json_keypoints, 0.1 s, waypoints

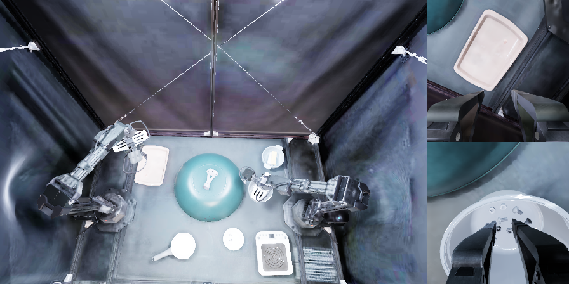R 107 -238 25, 7 10 -99, 82 -57 0, 18. L 244 350 207, 2 0 -100, -48 88 -1, 35. Camera -213 4 1236, 44 -1 -90, 2 -100 2
{"right": {"points": [98.5, -250.0, 143.9, 91.6, -227.2, 24.8, 122.5, -248.9, 24.8]}, "left": {"points": [241.4, 349.7, 327.1, 230.7, 373.9, 206.9, 257.1, 325.4, 207.4]}}

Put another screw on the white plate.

{"right": {"points": [97.5, -250.0, 130.7, 90.7, -225.9, 11.8, 122.2, -248.4, 11.7]}, "left": {"points": [241.4, 349.9, 327.0, 230.3, 374.1, 206.7, 257.5, 325.3, 207.3]}}
